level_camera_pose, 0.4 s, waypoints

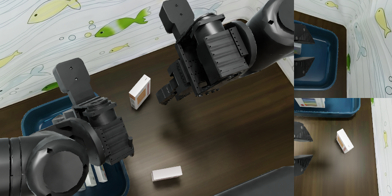R 59 547 211, -20 98 6, 91 16 38, 29. L -188 563 163, -54 81 24, 77 36 52, 29. Camera 766, 0 94 35, 100 0 0
R515637303480598506591516538029 L453641291446581524577536552029

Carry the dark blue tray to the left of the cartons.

R518634304480598507591516538031 L455639294443579524576539553030
